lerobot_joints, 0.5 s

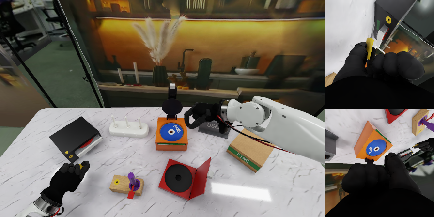R joints -33 -31 16 -92 3 -10 20, 467 -127 204, -38 80 -47, -91 -23 34, 0, tips 14 -142 183, 12 -160 185, 10 -130 121, 20 -128 110, 29 -125 98. L joints 123 -56 -94 -87 110 13 49, 365 334 53, 62 5 -78, 76 -31 58, 14, tips -35 145 180, -35 178 182, -16 137 116, -2 136 108, 9 134 100. Camera 74 -30 702, 71 1 -71, -1 -100 -2
{"right_j1.pos": -33.1, "right_j2.pos": -30.9, "right_j3.pos": 16.4, "right_j4.pos": -92.3, "right_j5.pos": 2.9, "right_j6.pos": -10.3, "right_j7.pos": 20.0, "right_grip.pos": 0, "right_thumb_x.pos": 14.4, "right_thumb_y.pos": -141.9, "right_thumb_z.pos": 182.6, "right_index_x.pos": 12.0, "right_index_y.pos": -159.9, "right_index_z.pos": 184.9, "right_middle_x.pos": 10.1, "right_middle_y.pos": -129.8, "right_middle_z.pos": 121.2, "right_ring_x.pos": 20.1, "right_ring_y.pos": -127.7, "right_ring_z.pos": 110.4, "right_little_x.pos": 28.9, "right_little_y.pos": -125.3, "right_little_z.pos": 98.1, "left_j1.pos": 123.2, "left_j2.pos": -56.4, "left_j3.pos": -93.6, "left_j4.pos": -87.3, "left_j5.pos": 110.4, "left_j6.pos": 13.4, "left_j7.pos": 49.2, "left_grip.pos": 14, "left_thumb_x.pos": -34.9, "left_thumb_y.pos": 144.5, "left_thumb_z.pos": 180.4, "left_index_x.pos": -34.7, "left_index_y.pos": 178.3, "left_index_z.pos": 181.5, "left_middle_x.pos": -16.1, "left_middle_y.pos": 136.5, "left_middle_z.pos": 116.3, "left_ring_x.pos": -1.9, "left_ring_y.pos": 136.3, "left_ring_z.pos": 108.1, "left_little_x.pos": 9.4, "left_little_y.pos": 134.0, "left_little_z.pos": 100.3}

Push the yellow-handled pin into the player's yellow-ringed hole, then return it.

{"right_j1.pos": -33.1, "right_j2.pos": -30.9, "right_j3.pos": 16.4, "right_j4.pos": -92.3, "right_j5.pos": 2.8, "right_j6.pos": -10.3, "right_j7.pos": 20.0, "right_grip.pos": 0, "right_thumb_x.pos": 14.1, "right_thumb_y.pos": -142.2, "right_thumb_z.pos": 182.6, "right_index_x.pos": 11.7, "right_index_y.pos": -160.4, "right_index_z.pos": 185.3, "right_middle_x.pos": 10.0, "right_middle_y.pos": -129.8, "right_middle_z.pos": 121.1, "right_ring_x.pos": 20.1, "right_ring_y.pos": -127.7, "right_ring_z.pos": 110.4, "right_little_x.pos": 28.9, "right_little_y.pos": -125.3, "right_little_z.pos": 98.1, "left_j1.pos": 127.5, "left_j2.pos": -56.6, "left_j3.pos": -96.0, "left_j4.pos": -95.7, "left_j5.pos": 95.2, "left_j6.pos": -1.1, "left_j7.pos": 43.6, "left_grip.pos": 0, "left_thumb_x.pos": -35.2, "left_thumb_y.pos": 144.3, "left_thumb_z.pos": 180.5, "left_index_x.pos": -34.8, "left_index_y.pos": 178.4, "left_index_z.pos": 181.6, "left_middle_x.pos": -16.1, "left_middle_y.pos": 136.5, "left_middle_z.pos": 116.3, "left_ring_x.pos": -2.0, "left_ring_y.pos": 136.3, "left_ring_z.pos": 108.1, "left_little_x.pos": 9.4, "left_little_y.pos": 134.0, "left_little_z.pos": 100.3}
